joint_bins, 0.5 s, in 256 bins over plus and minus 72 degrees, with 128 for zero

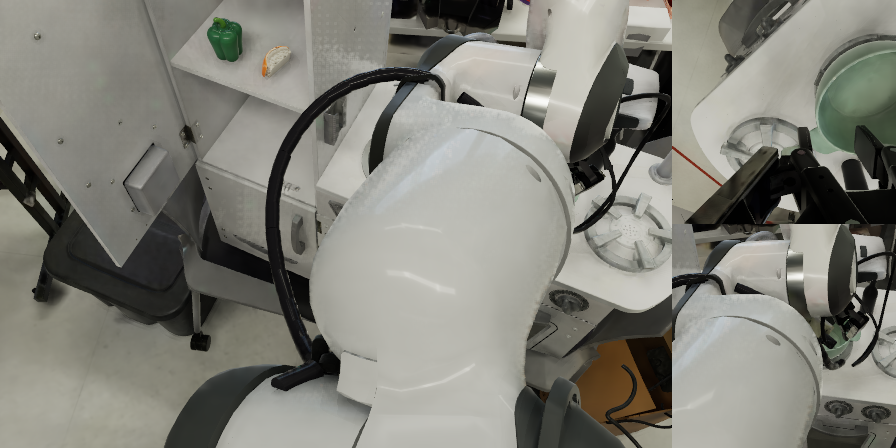R joints 13 33 -49 -97 12 127 41, 587 -374 400, 0 -26 -97, 98 21 -6, 39. Camera 207 12 1034, 51 -11 -86, -21 -98 0

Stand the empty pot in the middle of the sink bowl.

128 128 128 128 128 128 128 111
